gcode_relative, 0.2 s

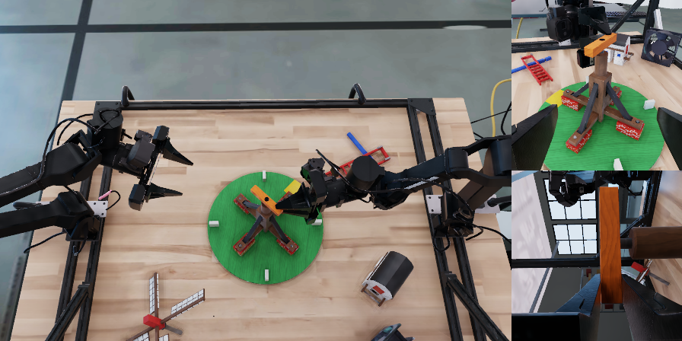R -9 -27 192, -26 96 1, -1 0 -100, 14. L 55 189 214, -23 -93 -29, -97 24 1, 70. Camera -297 26 1022, 41 0 -91, -1 -100 -1

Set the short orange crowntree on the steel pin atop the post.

T1 G91 G1 X0.0 Y0.0 Z-5.7 A0.0 B0.0 C0.0 S0.0
T2 G91 G1 X0.0 Y0.0 Z0.0 A0.0 B0.0 C0.0 S70.4
